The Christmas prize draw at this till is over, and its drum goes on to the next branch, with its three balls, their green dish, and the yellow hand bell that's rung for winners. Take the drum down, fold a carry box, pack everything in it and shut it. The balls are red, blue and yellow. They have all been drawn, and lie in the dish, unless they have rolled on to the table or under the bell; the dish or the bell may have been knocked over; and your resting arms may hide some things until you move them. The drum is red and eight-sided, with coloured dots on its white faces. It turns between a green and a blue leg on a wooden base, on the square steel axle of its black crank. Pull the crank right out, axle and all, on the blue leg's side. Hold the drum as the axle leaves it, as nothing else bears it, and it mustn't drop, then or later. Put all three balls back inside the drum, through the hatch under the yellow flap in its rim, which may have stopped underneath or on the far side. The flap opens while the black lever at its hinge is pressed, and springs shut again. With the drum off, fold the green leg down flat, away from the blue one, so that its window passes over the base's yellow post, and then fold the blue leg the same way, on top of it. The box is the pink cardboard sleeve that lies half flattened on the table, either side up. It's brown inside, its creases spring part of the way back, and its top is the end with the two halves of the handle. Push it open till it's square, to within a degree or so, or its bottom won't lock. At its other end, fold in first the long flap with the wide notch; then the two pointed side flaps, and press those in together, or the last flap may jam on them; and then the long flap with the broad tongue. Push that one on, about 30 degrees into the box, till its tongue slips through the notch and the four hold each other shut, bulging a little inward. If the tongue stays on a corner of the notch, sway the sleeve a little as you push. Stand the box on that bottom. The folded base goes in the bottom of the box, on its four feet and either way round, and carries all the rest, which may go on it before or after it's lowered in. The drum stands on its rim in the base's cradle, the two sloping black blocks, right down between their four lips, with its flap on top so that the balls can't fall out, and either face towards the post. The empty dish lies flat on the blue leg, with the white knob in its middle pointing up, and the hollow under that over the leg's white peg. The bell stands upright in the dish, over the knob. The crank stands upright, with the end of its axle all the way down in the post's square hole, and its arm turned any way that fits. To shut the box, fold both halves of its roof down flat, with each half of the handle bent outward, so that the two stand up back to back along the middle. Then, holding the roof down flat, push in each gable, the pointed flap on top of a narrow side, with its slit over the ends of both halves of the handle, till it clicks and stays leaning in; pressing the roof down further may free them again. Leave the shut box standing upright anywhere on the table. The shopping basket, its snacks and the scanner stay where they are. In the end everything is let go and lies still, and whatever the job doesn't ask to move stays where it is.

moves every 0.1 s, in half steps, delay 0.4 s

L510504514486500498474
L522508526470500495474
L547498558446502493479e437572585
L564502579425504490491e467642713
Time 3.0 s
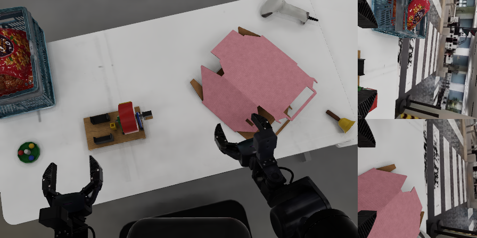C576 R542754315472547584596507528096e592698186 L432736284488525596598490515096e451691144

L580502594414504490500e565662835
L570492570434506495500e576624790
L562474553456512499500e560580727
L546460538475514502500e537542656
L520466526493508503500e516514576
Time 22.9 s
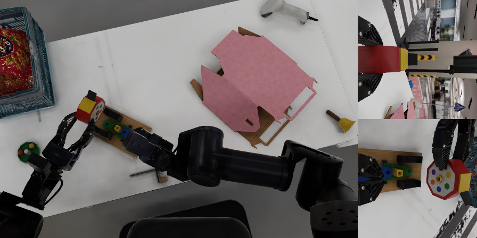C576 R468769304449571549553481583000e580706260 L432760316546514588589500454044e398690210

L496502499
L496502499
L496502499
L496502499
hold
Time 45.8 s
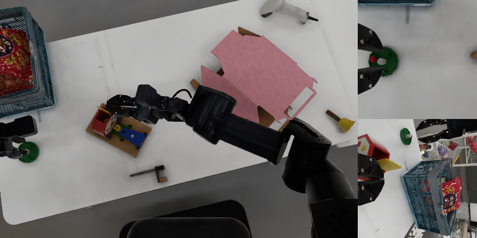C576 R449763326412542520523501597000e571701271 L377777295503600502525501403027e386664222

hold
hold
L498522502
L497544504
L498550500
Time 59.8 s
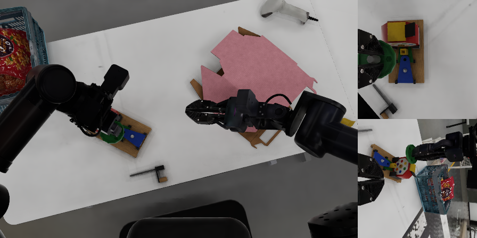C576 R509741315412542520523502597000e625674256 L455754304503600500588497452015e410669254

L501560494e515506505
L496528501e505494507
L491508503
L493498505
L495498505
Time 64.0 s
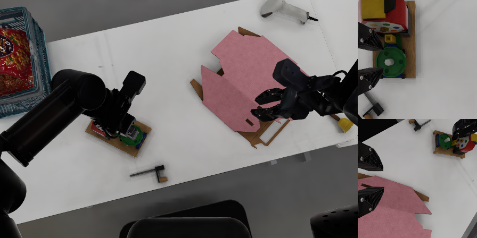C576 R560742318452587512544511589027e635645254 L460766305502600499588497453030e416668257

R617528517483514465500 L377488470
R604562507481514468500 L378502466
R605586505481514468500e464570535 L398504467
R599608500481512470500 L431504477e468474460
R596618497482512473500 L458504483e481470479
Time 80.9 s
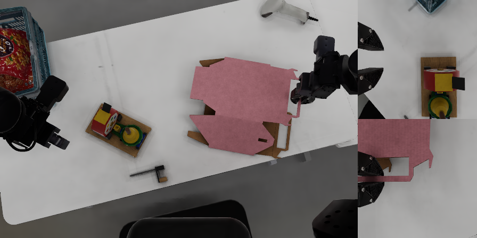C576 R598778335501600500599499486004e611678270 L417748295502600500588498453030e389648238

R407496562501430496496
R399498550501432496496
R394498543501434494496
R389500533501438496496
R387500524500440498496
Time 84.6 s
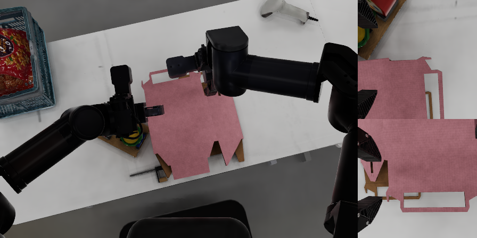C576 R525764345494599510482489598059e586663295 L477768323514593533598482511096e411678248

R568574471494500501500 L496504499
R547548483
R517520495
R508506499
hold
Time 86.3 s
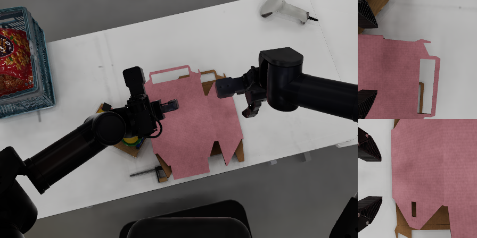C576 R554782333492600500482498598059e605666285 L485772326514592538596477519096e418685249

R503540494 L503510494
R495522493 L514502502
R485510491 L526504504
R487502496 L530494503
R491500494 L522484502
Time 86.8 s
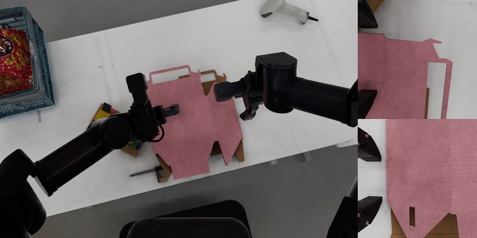C576 R554792333491600499481499598059e600671285 L486781325514592538596478519096e422687249

R495500495499500506500 L526476504
R494500497498500510500 L535466508
R495500495498500514500 L545464507
R495500495495500517500 L551464508e525504508
R495500495495500519500 L553468509e529506509
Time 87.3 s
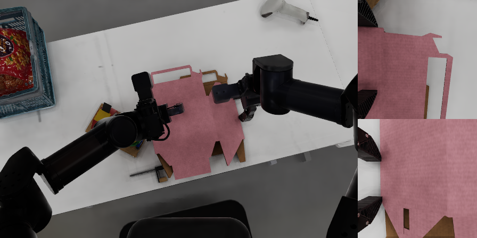C576 R553794333491600499481499598059e599673285 L490781326513592537596479520096e425688250

R495500495495500519500 L552474506
R495500495495500515500 L546482505
R495500495496500510500 L546484505
R495500495499500506500 L541486507
R495500495499500506500 L537490506
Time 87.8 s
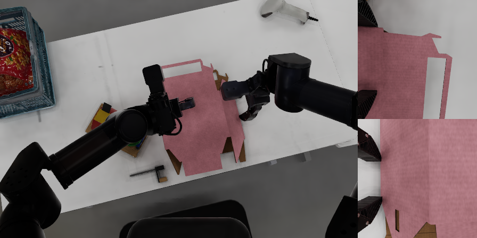C576 R553794333480598497482499598059e602673283 L498774328513592538596478520096e429688252

R495500495 L530492503
R495500495 L526494502
R495500495497498504500 L522496502
R495500495 L522498502
R492502497 L516498501
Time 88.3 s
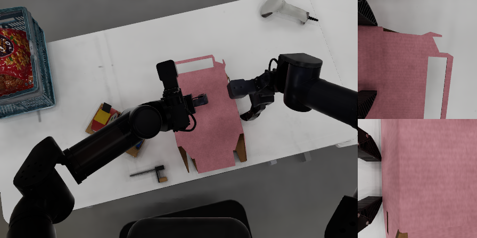C576 R554794333472596496482499598059e604673282 L508770330514592538596478519097e436688255

R490502496 L512498500
R490500496 L508500499
R490500496 L506500499
R490500496 L505500497
R490500496 L505500497
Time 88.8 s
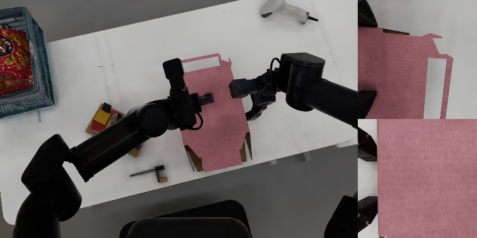C576 R554794333471596495482500598059e604673282 L511770331514592538595478520098e439688256

R494500497 L505500497
R495500495 L505500497
R495500495 L505500497
R494500497 L504500499
R494500497
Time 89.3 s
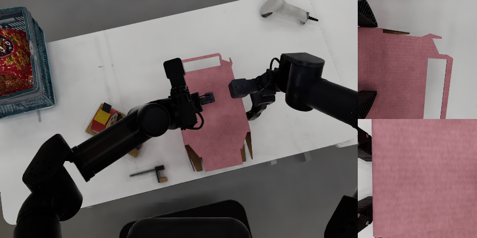C576 R554794333471596495482500598059e604674282 L512770331514592538595478520098e440688256

R496500497
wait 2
R500476500 L496480499
R504450501 L492460499
R513412510 L498438500504508501460
R518388513 L505428497506518503460
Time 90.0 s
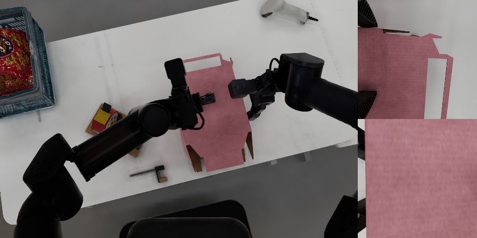C576 R553794332471595495481500598059e604673282 L512770330514592538596478519098e440687256

R516360515 L529440482509548508460
R514346512 L549452474512574512460
R507376495506516503460 L552474468515582517460
R500416476509530508460e556466442 L554488470516582515460
R491462430510554514460e562476421 L548508469514576514466
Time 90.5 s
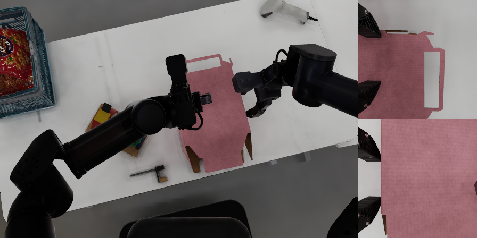C576 R554775331470595493481501598059e613664279 L513759328517592537598479507066e436683258

R497486433509550510467 L520506489509540510479e522486512
R498502413505546509479 L518512489507538509493e525492508
R499498435507548509491 L515510494505526505500
R502504413505554509500 L513504494503518505500
R502500439507544507500 L502502502504508503500
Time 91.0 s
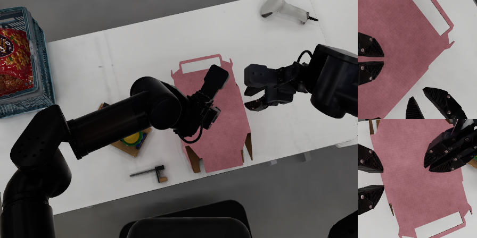C576 R553753327463593507505494600021e626653268 L526755320531590531582491444007e439671266

R500506413504550511500 L508502501504512503500
R506504440505544507500 L504502501504510503500
R502510399500556510500 L501500504
R495502392512580516500 L497498506
R494524349503582519500 L499498506
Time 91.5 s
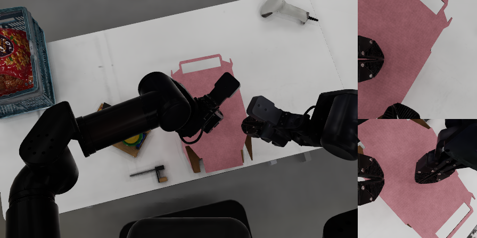C576 R551752307462588528546492588000e634647255 L530758317532591527570497428000e443670268

R492538353501574518500 L499496506
R497576394498550512500 L499496506
R502616427495528505500 L499498504e499510496
R514630474500514498500e459596475 Le499512496
R512636490e465578468
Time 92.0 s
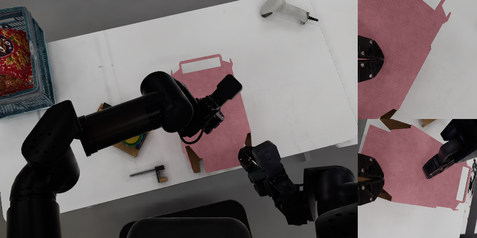C576 R548751285479577560593496537000e634655250 L530759317533591526566498425000e444669268

R520602503503500494500
R515564505503500494500
R513530504
R510512504
R510504504
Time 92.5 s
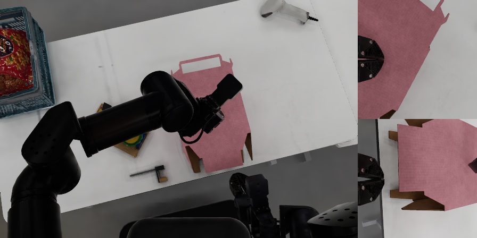C576 R546778272486577562598503518000e623682248 L531758317533591527566499425000e444670268

R510504504
R508504503
R508504503
R506502503
R504500503
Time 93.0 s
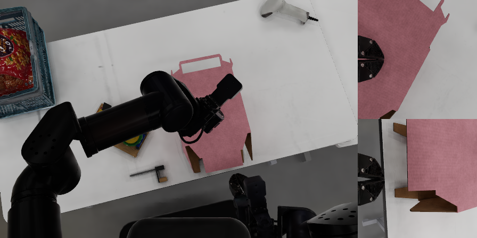C576 R547784272487577563598501518000e621686247 L530758317532591527566499425000e444670268

R504500503
hold
hold
hold
hold
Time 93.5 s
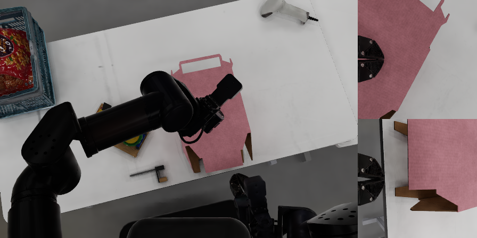C576 R548784272488577563598500518000e621686247 L530758317532591527566499425000e444670267

L498512498
L495524495
L491524492
L487518494
L487512496
L483514495
L485514495
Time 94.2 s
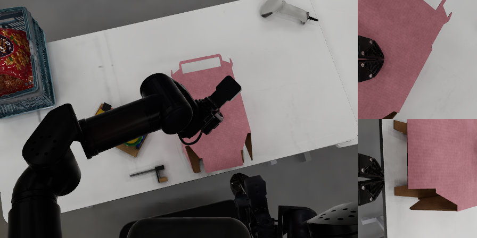C576 R548784272488577563598500518000e621685247 L530761317533590527566499425000e444671267

L487514496
L488514496
L488514496
L488514496
L488514496
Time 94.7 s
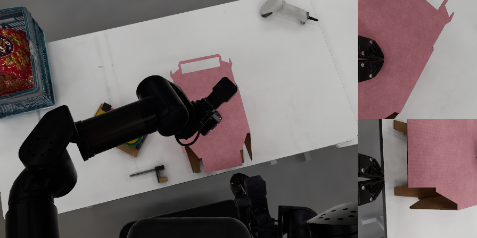C576 R548784272488577563598500518000e621685248 L529761317534590528566498425000e442672266

L488514496
L488514496
L488514496
L488514496
R516516501488500498500 L488514496
R532532503476500496500 L488514496
R528528525477500494500 L488514496
R514524539478500496500 L488514496
R497508556498500502500 L488514496
R489496567516500503500 L488514496
R479496564533500507500 L488514496
R473492568549500510500 L488514496
R466500547549502510500 L488514496
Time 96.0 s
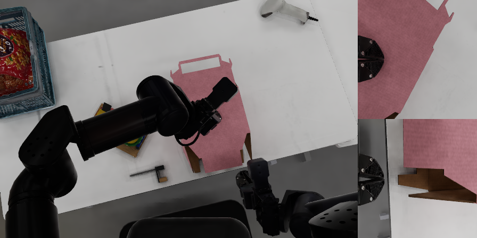C576 R554791277491587549598500519000e623681251 L529761317534590528566498425000e442672266

R456504533545502509500e442578458 L488514496
R447506524533500507500e441566462 L488514496
R450508520524502504500 L488514496
R454508521516502503500 L489514494
R454502519510500504500 L489514494
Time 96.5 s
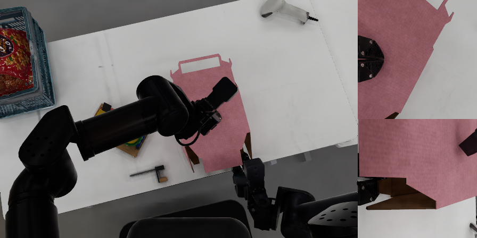C576 R546789293485563576598501519000e615691249 L529761317534590528566498425000e442672266

R463500516 L489514494
R465498517504500501500 L489514494
R478496511 L489514494
R489496506 L489514492
R501488484504500503500 L489514494
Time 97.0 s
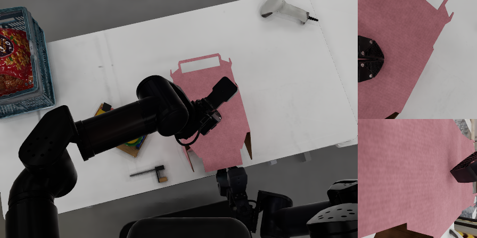C576 R535790297483549586598501519000e603702244 L529761317534590528566498425000e442672266

R504478466508500503500 L489514494
R512468437512500502500 L489514492
R514458417514500502500 L489514492
R511442431508500503500e535486457 L489514494
R505426456504500503500e548474467 L489514494
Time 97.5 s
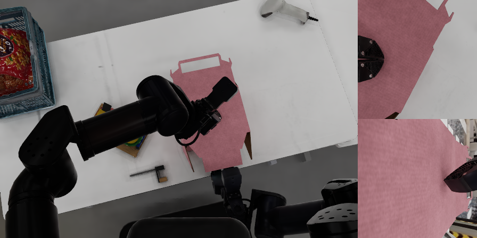C576 R531788298483545588598501519000e602703244 L529761317534590528566498425000e442672266

R505410485506504503500 L489514492
R497404493503502505500 L489514492
R492406511 L489514494
R487410528e543462497 L489514494
R487430528e531472487 L489514492
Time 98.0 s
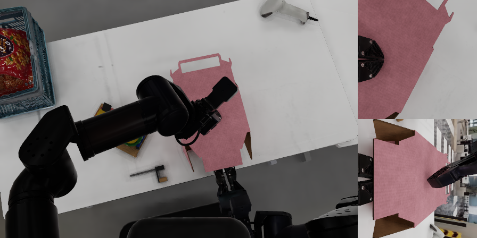C576 R535773284482536592598499519000e609700237 L529761317534590528566498425000e442672266

R495452519 L489514492
R502478486496500501500 L489514494
R507494457492500501500 L489514494
R513506423484500497500e520486455 L489514492
R516508405480500497500e522482443 L489514492
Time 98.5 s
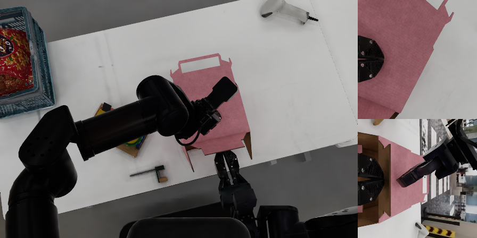C576 R533753289482535592598500519000e618692236 L529761317534590528566498425000e442672266

R515506421482500499500 L489514494
R511504447488500500500 L489514494
R504500474 L489514492
R500500488e503498484 L489514492
R499498496e500500488 L489514494
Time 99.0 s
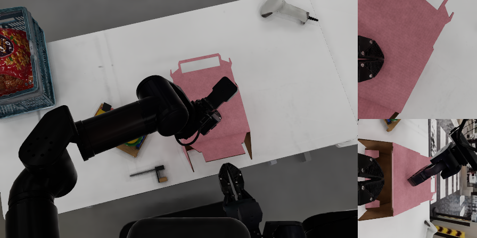C576 R536752275483544588598500519000e622689230 L529761317534590528566498425000e442672266

L489514494
R496498497 L489514492
R496498497 L489514492
L489514494
L489514494
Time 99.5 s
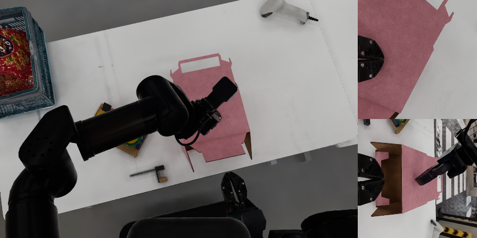C576 R537752270483547587598501519000e624687227 L529761317534590528566498425000e442672266

L489514492
R511522506496500499540 L489514492
R524544516494500497540 L489514494
R544570529493500495540 L489514494
R553586537490500496540 L489514492
R558590542491500494540e502498498 L489514492
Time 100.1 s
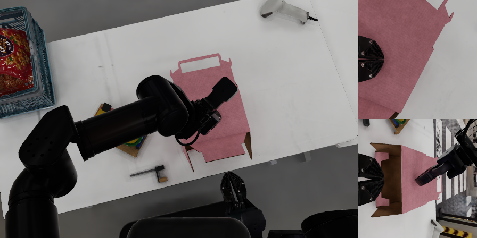C576 R537752270483547587598501519000e623687227 L529761317534590528566498425000e442672266

R558588542493500495540e499502496 L489514494
R545560562494502497533 L489514494
R527536585496502497521 L489514492
R487508591502500498510 L489514492
R459498574 L489514494
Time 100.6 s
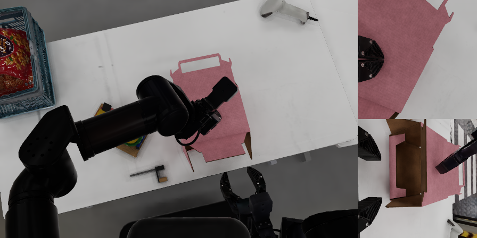C576 R547772277483556581598502520068e624687229 L529761317534590528566498425000e442672266

R420496542 L489514494
R399494522 L489514492
R416496529e454544497 L489514492
R447496550e467528505 L489514494
R480496560 L489514494
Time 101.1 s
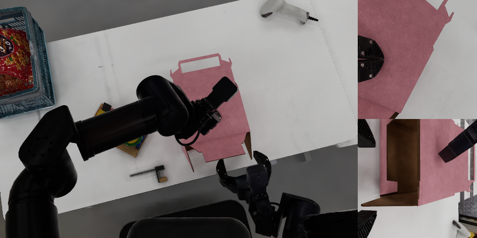C576 R547779292484558580598500519096e622689233 L529761317534590528566498425000e442672266

R489496557 L489514492
R500496512 L489514492
R507496469 L489514494
R510502414 L489514494
R515506385 L489514492
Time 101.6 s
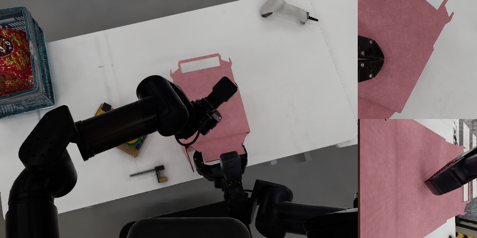C576 R530779302484558580598501520096e612698234 L529761317534590528566498425000e442672266

R496508386 L489514492
R479506403e487510443 L489514494
R441502442e461530453 L489514494
R420508467 L489514492
R431500525 L489514492
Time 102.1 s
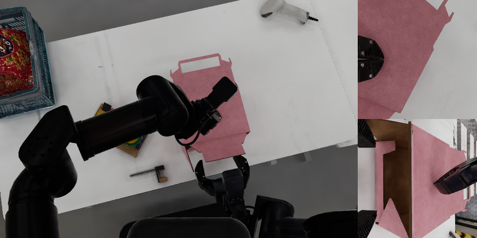C576 R531778287484557581598500519096e612698229 L529761317534590528566498425000e442672266

R459502564 L489514494
R520498574 L489514494
R561496561 L489514492
R588500545 L489514492
R585498538e552460502 L489514494
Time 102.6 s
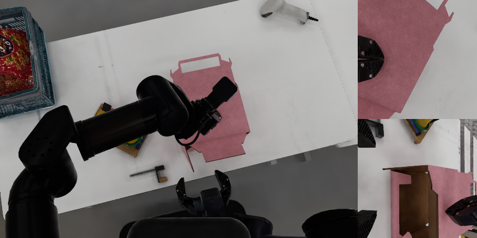C576 R516779279483558579598501520096e605703222 L529761317534590528566498425000e442672266

R550498543e526478502 L489514494
R516500551 L489514492
R494496560 L489514492
R491496565 L489514494
R493496558 L489514494
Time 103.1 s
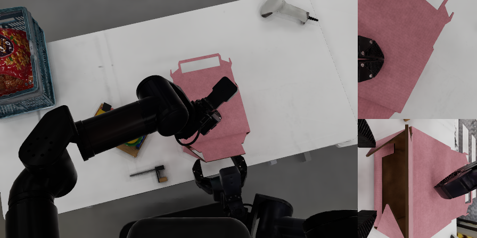C576 R530779292483558580598501520096e612698228 L529761317534590528566498425000e442672266

R494494552 L489514492
R497496532 L489514492
R501496516 L489514492
R509498481 L489514494
R516498454 L489514494
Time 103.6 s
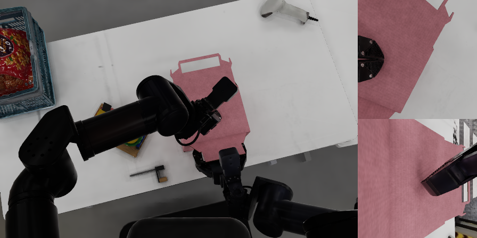C576 R529779304484558579598501520096e611699231 L529761317534590528566498425000e442672266

R520502414 L489514492
R524504390 L489514492
R519506406e515486448 L489514492
R515506432e509490457 L489514492
R509500471 L489514494
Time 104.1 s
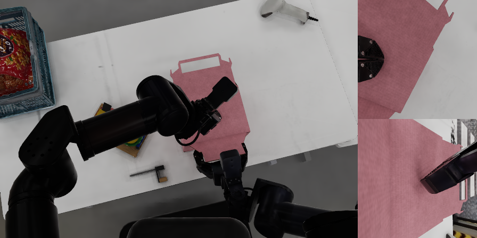C576 R531778300484557581598500519096e612698230 L529761317534590528566498425000e442672266

R504500490 L489514494
L489514492
L489514492
L489514492
L489514494
